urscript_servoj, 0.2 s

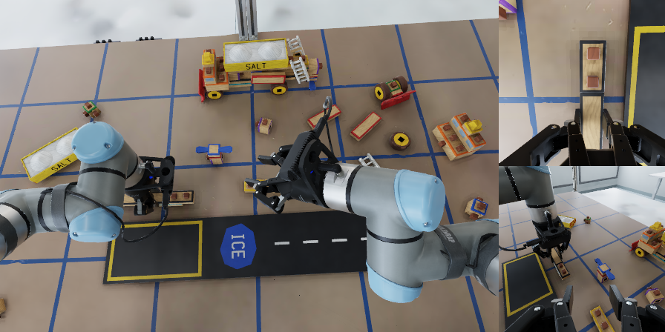R joints 95 -88 138 -182 -48 -38, 440 -17 216, 41 71 -57, 87 -50 0, 51. L joints -89 -102 -126 -41 91 91, 457 254 32, 0 1 -100, -100 1 0, 32. Camera 197 -27 807, 40 4 -92, -3 -100 -6
servoj([1.6639, -1.5387, 2.4161, -3.1681, -0.8307, -0.6695]) # right
rq_move(108) # right
servoj([-1.5480, -1.7857, -2.2003, -0.7132, 1.5874, 1.5919]) # left
rq_move(163) # left

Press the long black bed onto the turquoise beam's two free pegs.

servoj([-1.5488, -1.7876, -2.2010, -0.7128, 1.5879, 1.5911]) # left
rq_move(254) # left
